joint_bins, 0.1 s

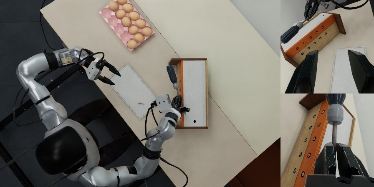R joints -65 -34 26 4 -16 39 53, 428 -67 188, 68 41 -61, 72 -22 66, 6. L joints -18 104 -30 -12 -68 -32 -44, 262 130 212, 38 -90 -22, -88 -28 -39, 40. Camera 288 -3 1221, 2 3 -100, 83 -56 0

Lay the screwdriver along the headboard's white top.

124 132 129 138 126 129 125 0 130 131 126 130 124 126 125 126
